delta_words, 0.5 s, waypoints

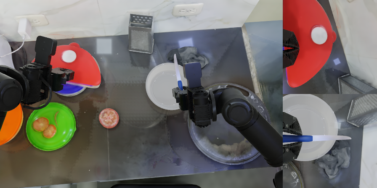R 149 932 315, -8 85 53, 99 -1 15, 16. L -256 866 356, 14 85 50, 96 -1 -27, 0. Camera 1022, 0 95 30, 100 0 0

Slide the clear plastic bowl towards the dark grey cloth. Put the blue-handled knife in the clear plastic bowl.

R left 36 down 51 away 21 tipaway 2 tipleft 1 close 16 L left 151 away 8 tipnear 1 ccw 6 tipleft 1
